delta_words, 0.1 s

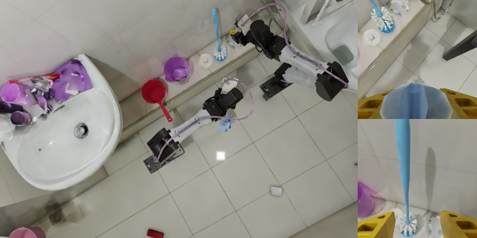R 67 1243 523, -63 49 60, 69 0 73, 43. L 32 1290 238, 23 81 54, 95 -5 -32, 38. Camera 1665, -16 98 9, 99 16 0

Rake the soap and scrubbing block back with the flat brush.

R left 3 up 4 away 1 ccw 1 open 1 L right 32 down 3 near 23 tipaway 1 cw 8 tipright 4 close 38
